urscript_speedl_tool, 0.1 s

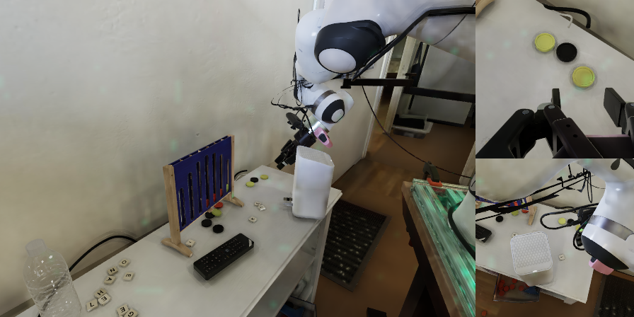R 162 444 923, -65 76 -2, -2 1 100, 49. Camera 515, 0 42 91, 100 0 0

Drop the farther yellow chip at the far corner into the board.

speedl(in_tool([-0.027, 0.011, 0.016, -0.04, 0.16, 0.04]), a=5)
rq_move(115)
